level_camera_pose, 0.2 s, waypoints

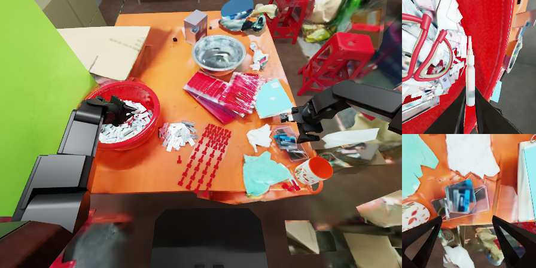R 380 565 331, -1 100 2, 5 -2 100, 96. L -290 537 417, 43 70 56, 43 -71 56, 14. Base. Camera 642, -1 87 49, 100 1 0
R595641333499600502505498600096 L427634354543570556543429556014 B500500500

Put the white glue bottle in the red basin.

R595641333499600502504498600098 L428634354543570556543429556000
